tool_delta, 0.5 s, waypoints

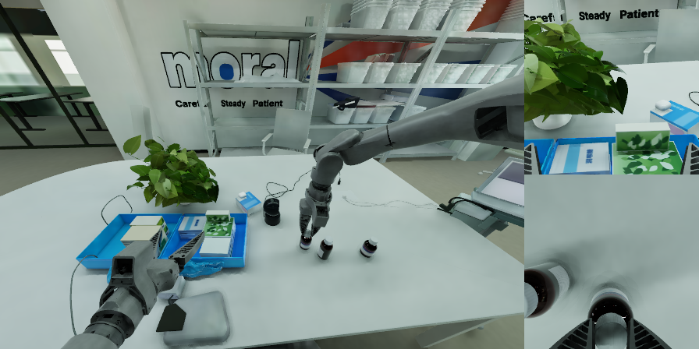R 191 553 410, -1 100 0, -99 -1 12, 27. L -243 426 304, -2 33 95, 100 3 1, 119. Base. Camera 658, 1 55 83, 100 -1 0

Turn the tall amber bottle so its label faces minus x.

R501498506500500500533 L500500500500500500500
